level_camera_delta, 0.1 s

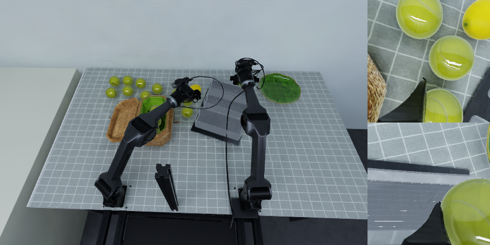R 332 799 737, 33 85 40, 92 -21 -32, 61. L 15 840 657, 7 88 47, 95 -20 22, 84. Camera 934, -1 86 52, 100 1 0

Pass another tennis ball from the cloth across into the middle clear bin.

R502498500501500500470 L496507501500500503499
